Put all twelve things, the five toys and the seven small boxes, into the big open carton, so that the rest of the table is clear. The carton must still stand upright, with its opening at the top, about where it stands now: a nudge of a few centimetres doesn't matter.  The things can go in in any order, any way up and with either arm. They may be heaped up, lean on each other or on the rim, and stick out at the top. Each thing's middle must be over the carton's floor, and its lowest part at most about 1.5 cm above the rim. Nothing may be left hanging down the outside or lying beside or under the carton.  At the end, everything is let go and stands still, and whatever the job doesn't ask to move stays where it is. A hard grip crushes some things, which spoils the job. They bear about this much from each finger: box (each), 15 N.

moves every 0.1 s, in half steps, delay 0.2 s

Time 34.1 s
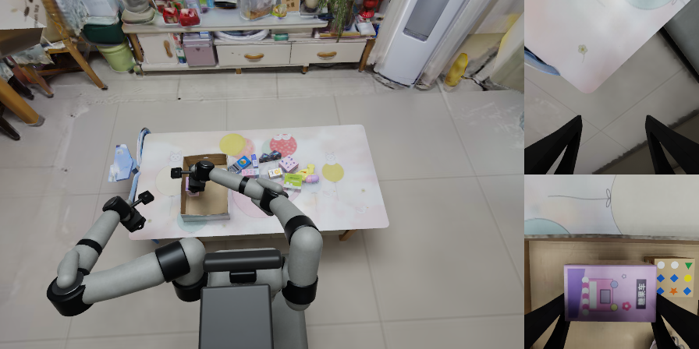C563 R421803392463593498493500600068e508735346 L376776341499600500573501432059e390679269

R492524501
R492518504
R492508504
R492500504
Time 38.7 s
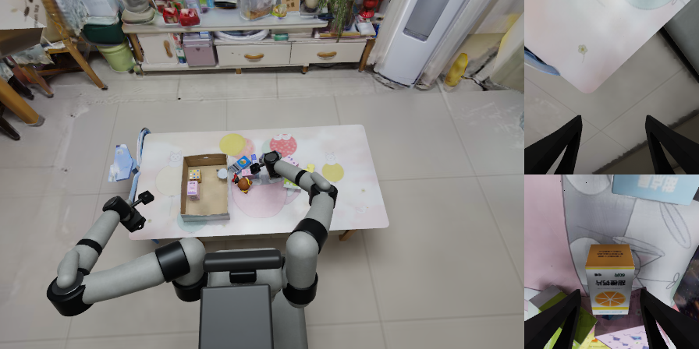C563 R515817415517598504477500597056e548725345 L376776341499600500573501432059e390679269

R496516499499500502495
R497512500
R498508499500500500495
R497502500500500500495
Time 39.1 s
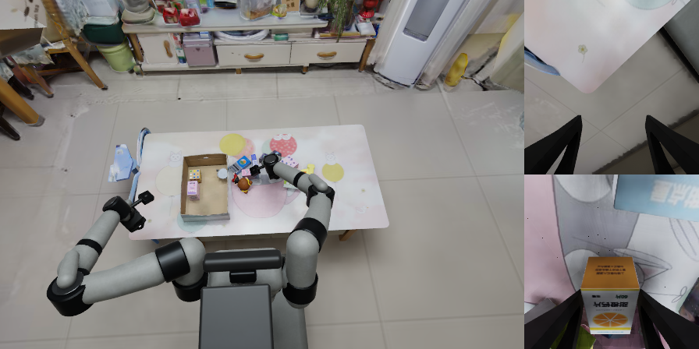C563 R515820415517598504477500597049e546727346 L376776341499600500573501432059e390679269

R497502500499500502495
R497502500499500502495
R498502499500500500495
R500502497500500500495
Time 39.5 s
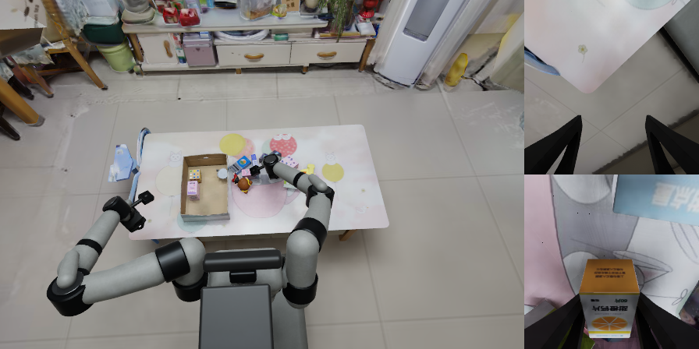C563 R515821416517598504477500597041e546728346 L376776341499600500573501432059e390679269

hold
hold
hold
hold
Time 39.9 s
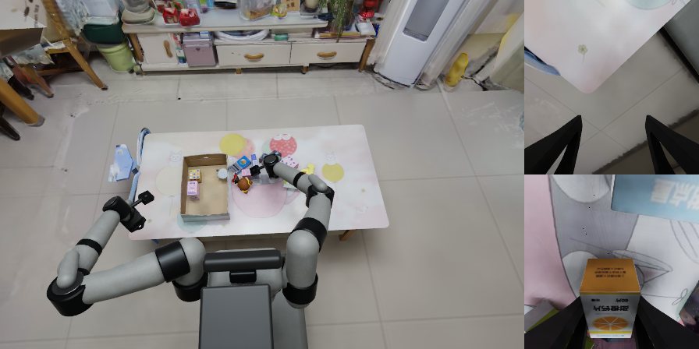C563 R515821416517598504477500597037e546728346 L376776341499600500573501432059e390679269

R500500500500500500495
R500500500500500500495
R500500500500500500495
R500500500500500500508
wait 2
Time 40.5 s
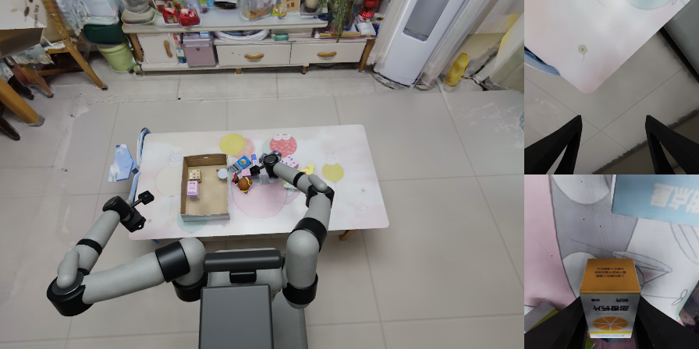C563 R515821416517598504477500597036e546728346 L376776341499600500573501432059e390679269

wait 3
R500484500
R500470500
R504448501
R512432504
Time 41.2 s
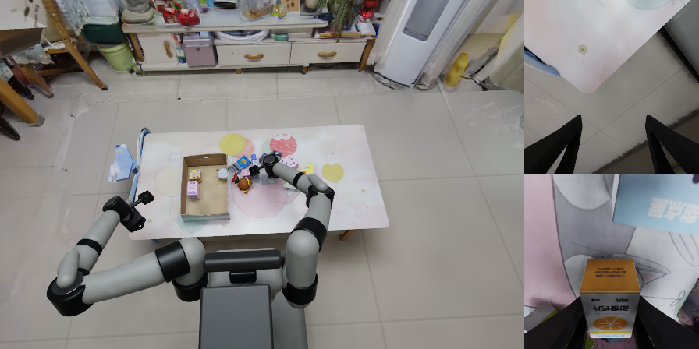C563 R513820415516599505475499597036e547726345 L376776341499600500573501432059e390679269

R510404507
R508390503
R488374493
R475364483501504498500
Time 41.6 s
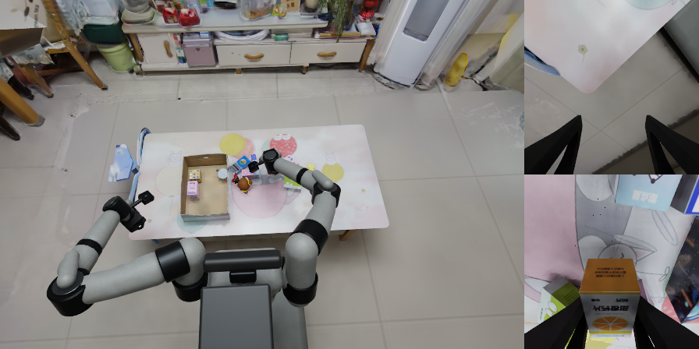C563 R513807415516599504476500597036e550719345 L376776341499600500573501432059e390679269

R440382464500506500500
R418400449500508497500
R397430434497506498500
R378446426497504500500
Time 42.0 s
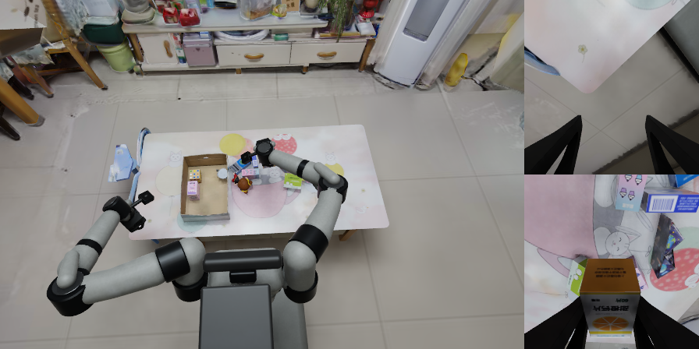C563 R504781409517598504482499598036e549706344 L376776341499600500573501432059e390679269

R373458425499504502500
R377468423498506499500
R376484422498506499500
R371494421497504500500
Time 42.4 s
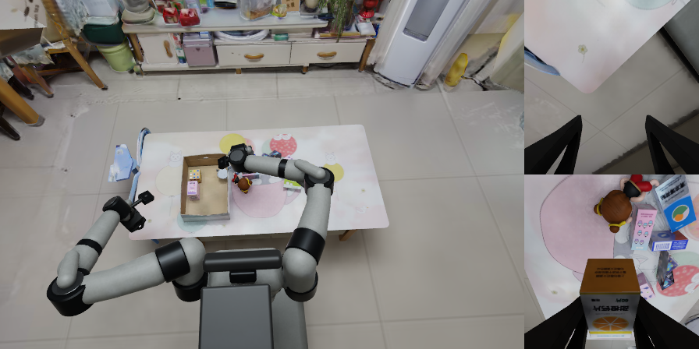C563 R480773395517599503488499599036e536702347 L376776341499600500573501432059e390679269

R380528426496506499500e388512502
R389554428497506498500e387530496
R419590451
R442618461
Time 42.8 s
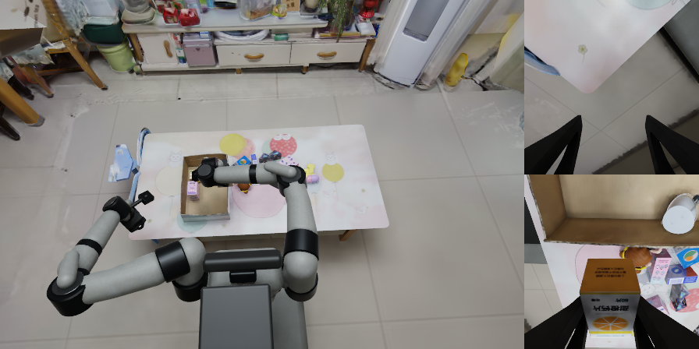C563 R459776382517599502492500600036e520704348 L376776341499600500573501432059e390679269

R479636481
R493634492
R495608494
R495584491
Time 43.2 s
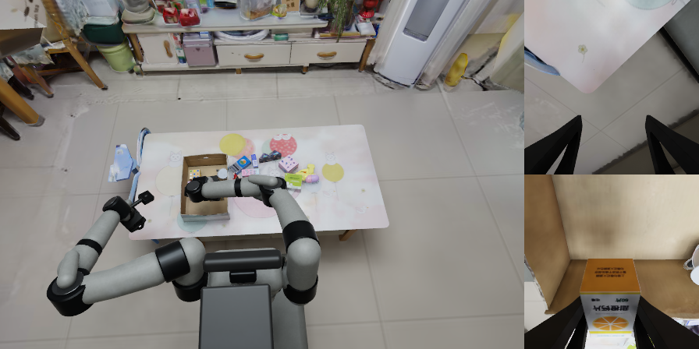C563 R450799377518598502493499600036e508720347 L376776341499600500573501432059e390679269

R492556497
R496540499
R497528498
R497522500
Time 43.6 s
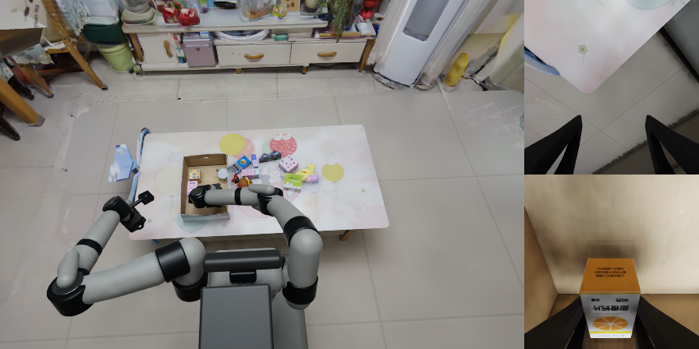C563 R450816376518598501493500600036e506732344 L376776341499600500573501432059e390679269

R496510502
hold
R498498503502500501514
R500500503502500501513
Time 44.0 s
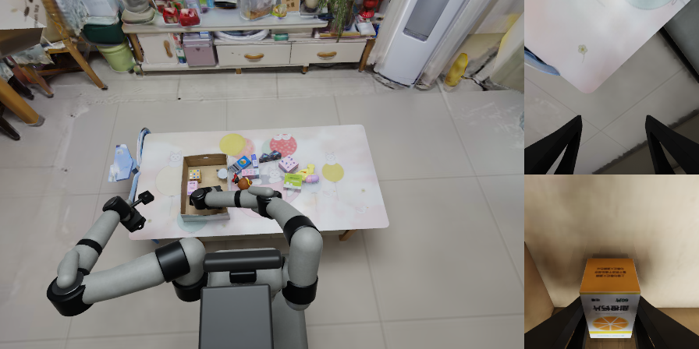C563 R449819376518598501493500600036e505734343 L376776341499600500573501432059e390679269

R500500503500500500508e496492502
Re496490502
hold
R498494503
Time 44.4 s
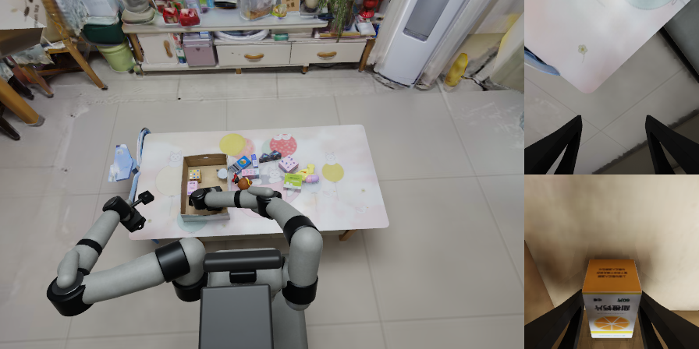C563 R449820375517598500494501600048e505734343 L376776341499600500573501432059e390679269

R499496502
hold
hold
hold
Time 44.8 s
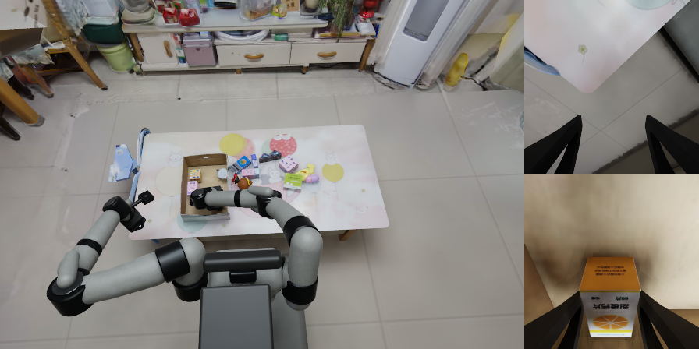C563 R450820376517598501493500600048e505734344 L376776341499600500573501432059e390679269

hold
hold
R502458501
R503416502
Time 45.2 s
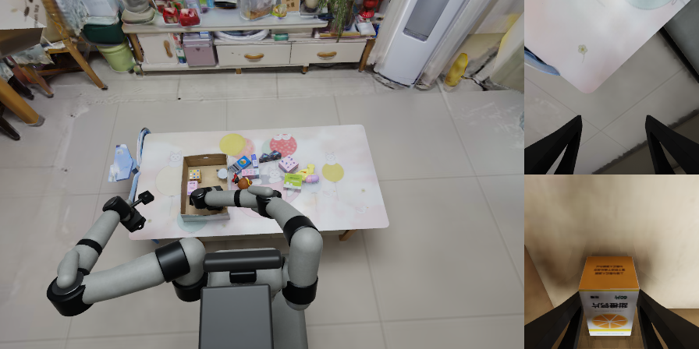C563 R450819376517598501493500600048e505733344 L376776341499600500573501432059e390679269

R517384518502500501500
R532376530503500502500
R563388553506500502500
R576400566505500504500
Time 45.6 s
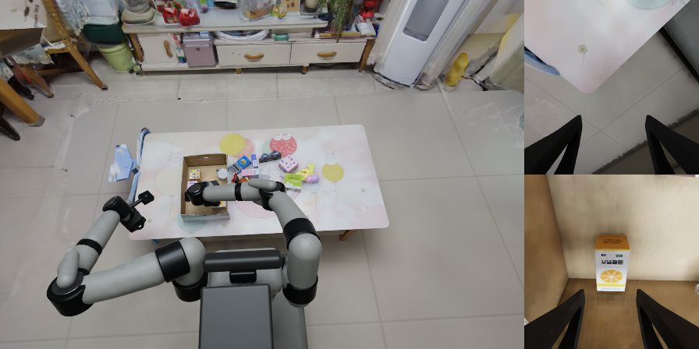C563 R448802376515599502490499599048e509723347 L376776341499600500573501432059e390679269

R593428579505500504509
R604448588505498506509
R612476591505496506506
R615492593507498508500
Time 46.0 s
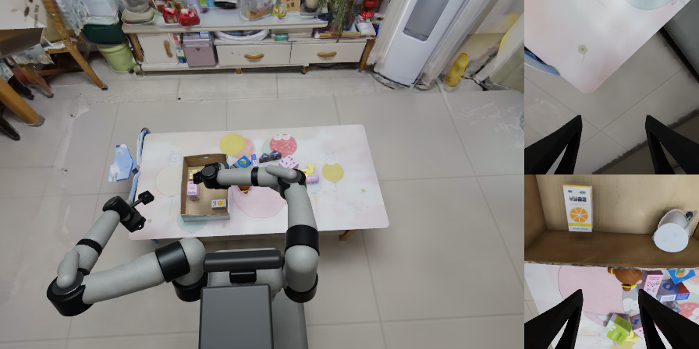C563 R464782391509599508485493599056e527708349 L376776341499600500573501432059e390679269

R612504594508498509500
R608510596508496509500
R611530592507496508500
R612540594508498506500
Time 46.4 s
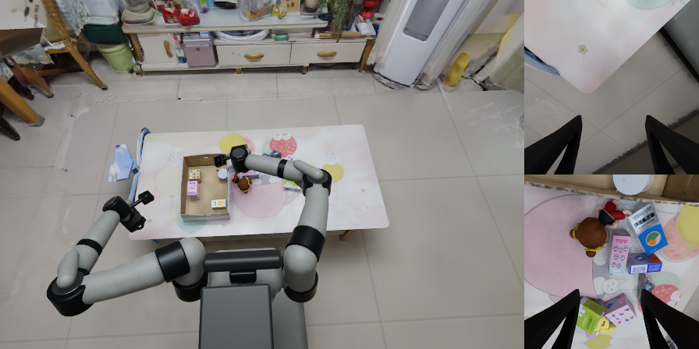C563 R483780410502599514479487597057e543707347 L376776341499600500573501432059e390679269

R603558589506498505500
R592574583504498505500
R567592564502500504500
R540602546500500503500
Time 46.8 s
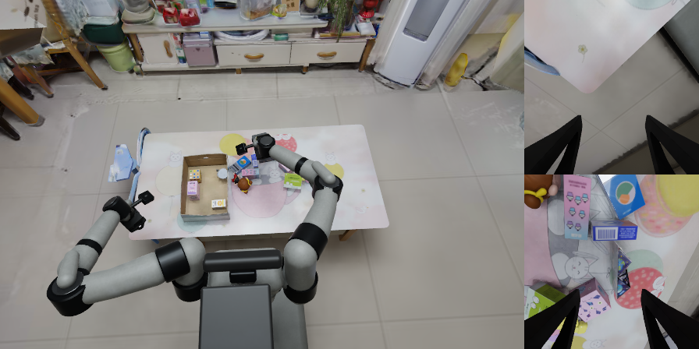C563 R503789429496598520476480595057e548713346 L376776341499600500573501432059e390679269

R504586521
R494566508
R495532504
R500512500
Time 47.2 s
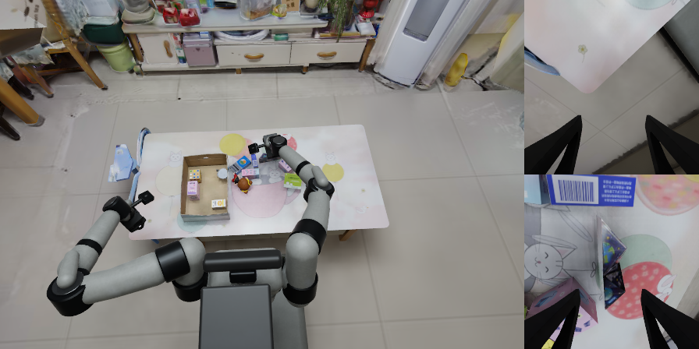C563 R508804436495598520477479595057e544721348 L376776341499600500573501432059e390679269

R504506501
R506506499
R506504499
R506506499
R506506499
R506504499
hold
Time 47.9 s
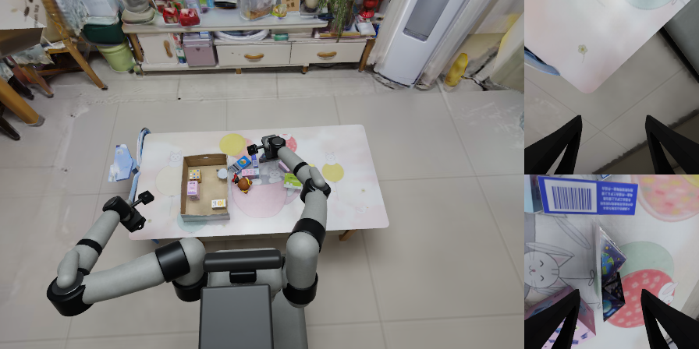C563 R507806436495598520476479595057e542723348 L376776341499600500573501432059e390679269

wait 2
R499524504
R497546508
R489554501
R481546498
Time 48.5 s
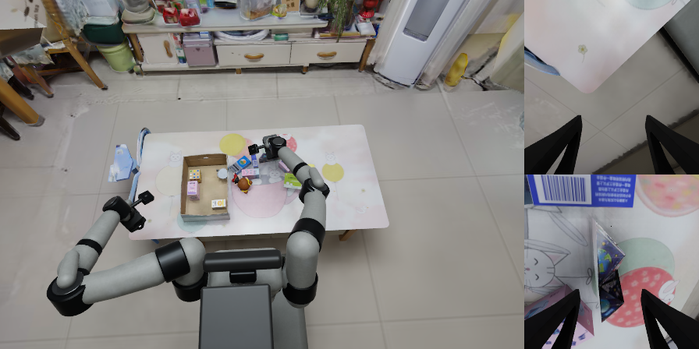C563 R510810438496598521478479595057e539725349 L376776341499600500573501432059e390679269

R483528502502498501495
R488522503502498501495
R490516503499498502492
R492512501499498502492
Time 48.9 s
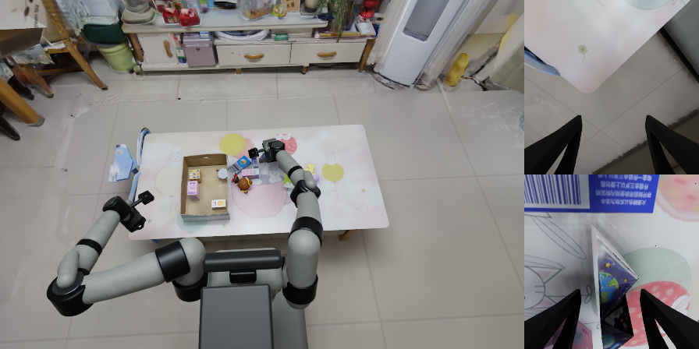C563 R508817439496598521477479595052e534729349 L376776341499600500573501432059e390679269

R490504497500498500492
R490502497500498500492
R493498500499500502492
R496496502500500503492
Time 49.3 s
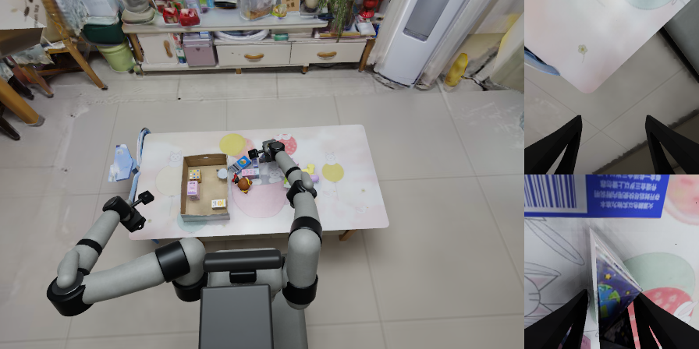C563 R508819438496598520476479595039e532730350 L376776341499600500573501432059e390679269

R496500499500498500492
R496498499500498500492
R497498500500500500492
R498500499500500500495
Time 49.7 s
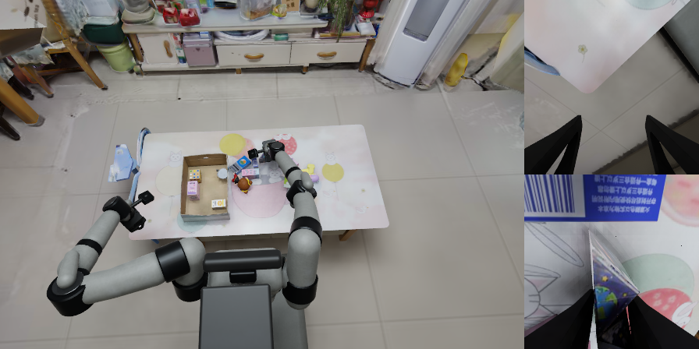C563 R507819439495598520477479595031e531730350 L376776341499600500573501432059e390679269

R500500500500500500492
R497500500500500500495
R500498500500500500495
R498500499500500500495
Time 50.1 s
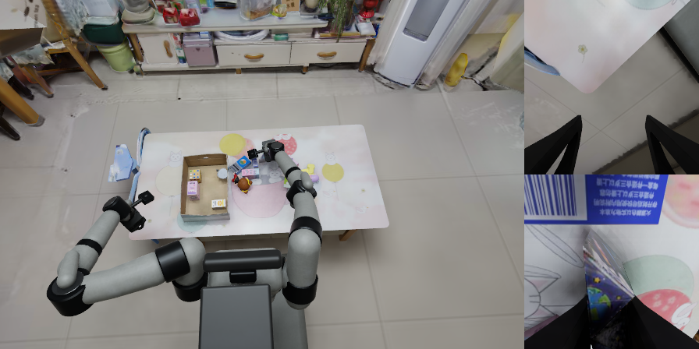C563 R507819439495598520476479595028e531730350 L376776341499600500573501432059e390679269

R500500500500500500506
hold
hold
hold
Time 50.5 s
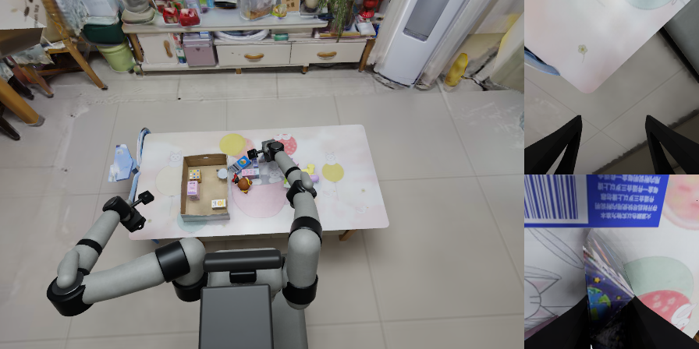C563 R507819439495598520476479595028e532730350 L376776341499600500573501432059e390679269

R501486498
R500472493
R505454491
R515436497
R519414495
R517402488
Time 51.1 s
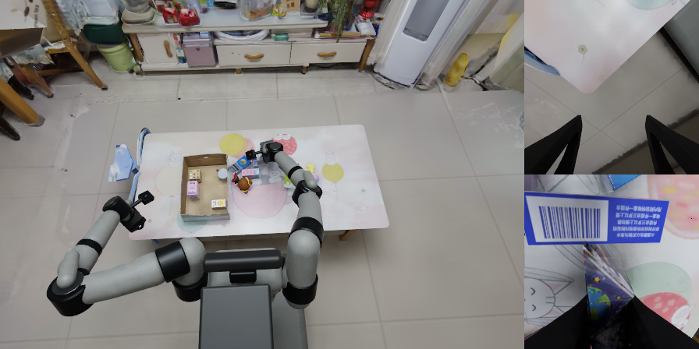C563 R505812436494598520476479595028e539726348 L376776341499600500573501432059e390679269

R509382479
R501370473
R469378458497504498500e534438486
R446392449494506498500e513448490
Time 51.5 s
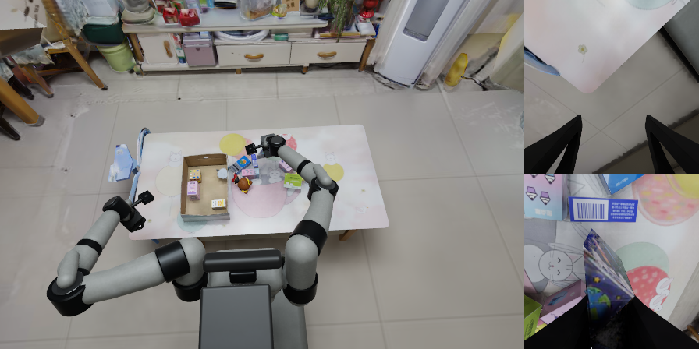C563 R505795432494598520476479595028e547716347 L376776341499600500573501432059e390679269

R416420435493506500500
R404434431493506500500
R388450429491504498500
R378462426490504500500
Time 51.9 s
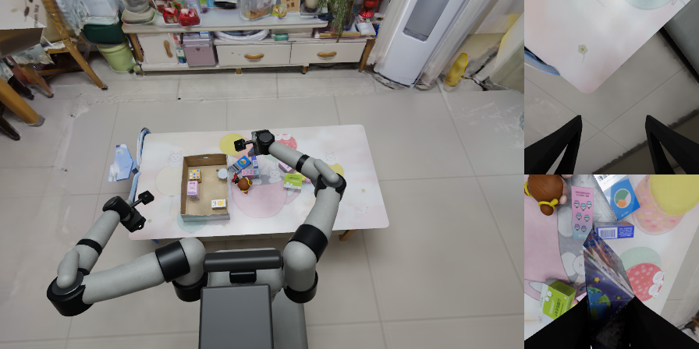C563 R492775419496599516483484597028e547706346 L376776341499600500573501432059e390679269

R373474425490504500500
R376484425488504499500
R376500425490506497500
R378514429491506498500
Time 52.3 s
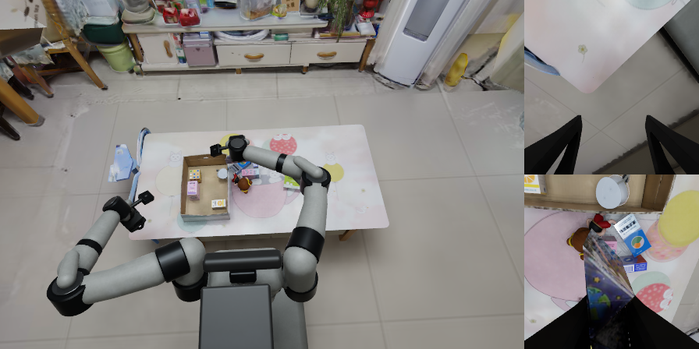C563 R471770407497599511487489599028e536703348 L376776341499600500573501432059e390679269

R387548431491504498500e406544504
R397574436490502500500
R435614450490502500500
R460626470
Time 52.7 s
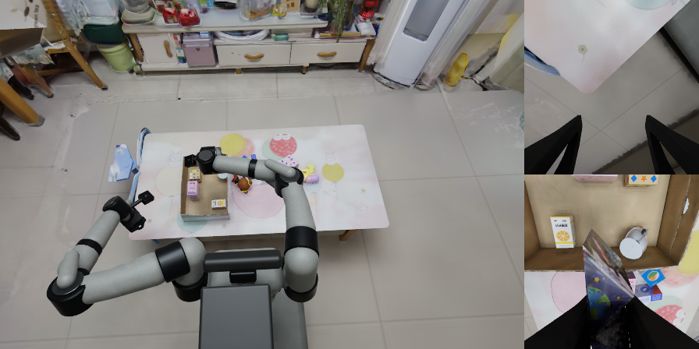C563 R446777393500600505492495600028e517710349 L376776341499600500573501432059e390679269

R486628489
R495626494
R495598494
R492574491
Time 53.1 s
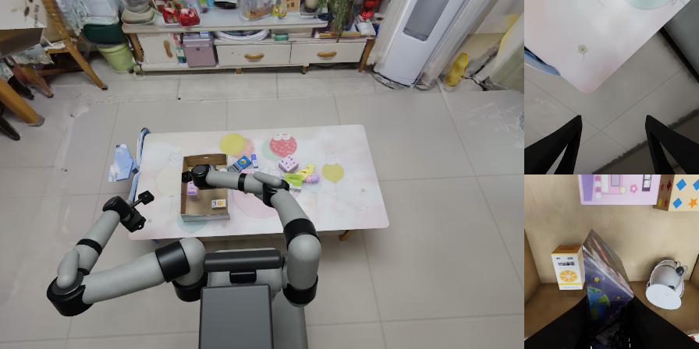C563 R443802391500600504493496600028e509724347 L376776341499600500573501432059e390679269

R491550495
R491536498
R493526500
R496520499
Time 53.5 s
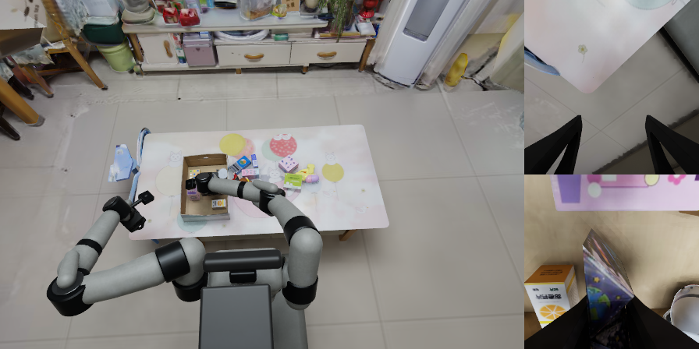C563 R442813390500600503493497600028e507732345 L376776341499600500573501432059e390679269

R496510499
R494502501
R496498502500500500514
R496498502500500500513
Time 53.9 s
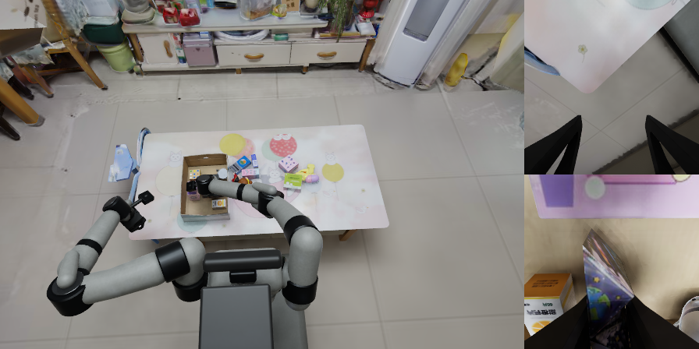C563 R442817389500600503493497600028e505734345 L376776341499600500573501432059e390679269

R497498500500500500508
hold
hold
hold
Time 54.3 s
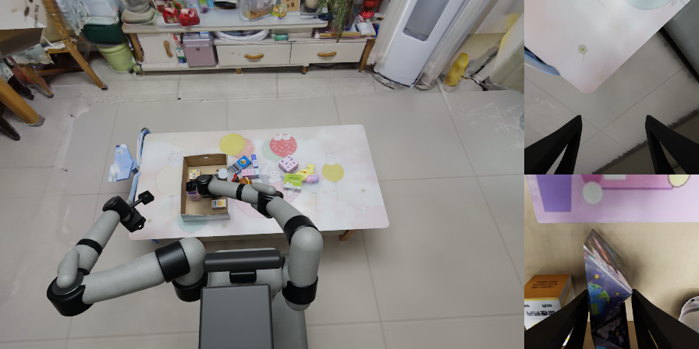C563 R442817390500600503493497600040e506732345 L376776341499600500573501432059e390679269

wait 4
R502458501
R504416501
R519386517507474500500
R543386533513452500500
R574418552515446494500
R585446560516448492500
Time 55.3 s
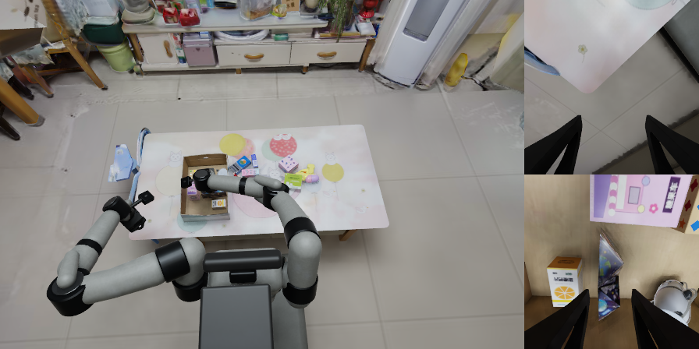C563 R441797390496600506474493596040e514723348 L376776341499600500573501432059e390679269

R583470559516446489500
R579480555516444489500
R574488554516444489500
R573494553517444491500
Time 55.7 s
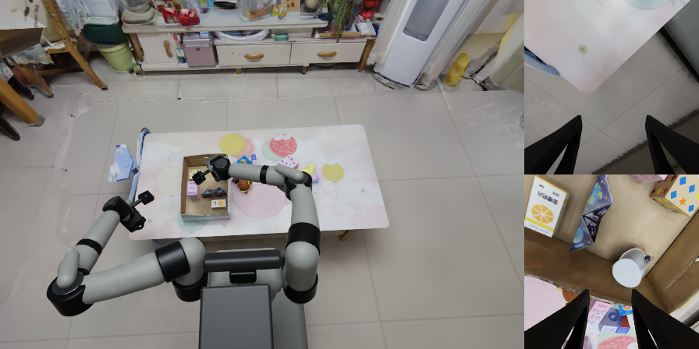C563 R453789400496599515441485580040e529713350 L376776341499600500573501432059e390679269

R571502555519446489500e547492491
R575504560518448486500e538496494
R571506559518448486500
R569512555518446486500
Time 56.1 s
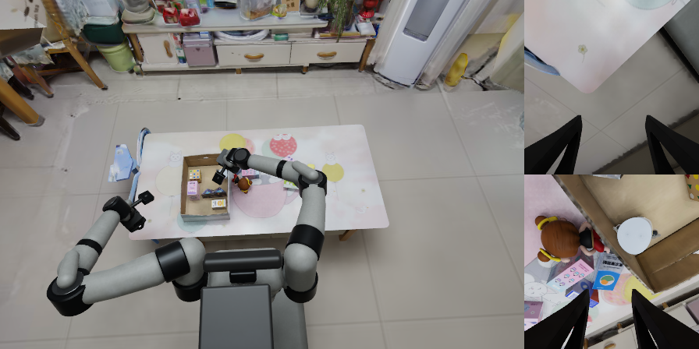C563 R468787412495596526410484540040e538709348 L376776341499600500573501432059e390679269

R570520556517446485500
R574528562518448483500
R563550556518454483500
R540568540514456485500
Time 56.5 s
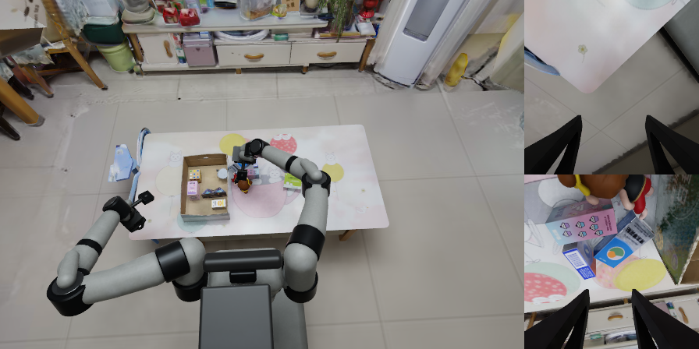C563 R484792425494593537400494500040e539709348 L376776341499600500573501432059e390679269

R513574513503474492500
R501564496497492500500e486544505
R490532493e499526502
R492512494
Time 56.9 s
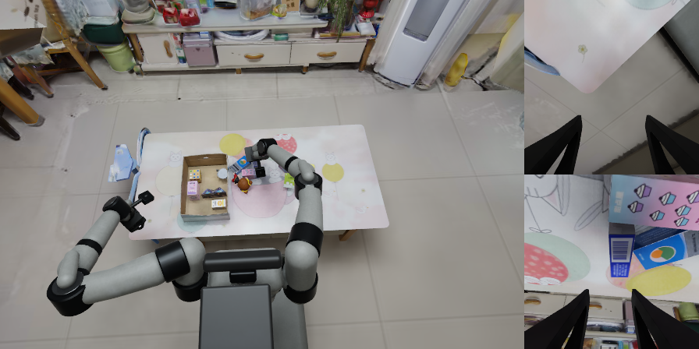C563 R490803431494591542402502481040e535714349 L376776341499600500573501432059e390679269

R497502498
hold
hold
hold
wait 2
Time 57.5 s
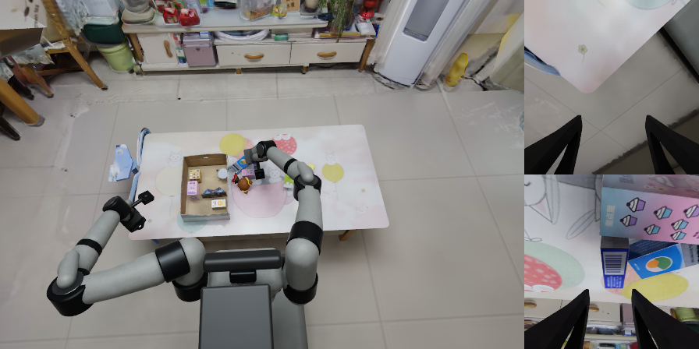C563 R489805431492591541402501480040e534717349 L376776341499600500573501432059e390679269

R498520499
R497540498
R495544494500500500495
R494536495499500502495
R496520499
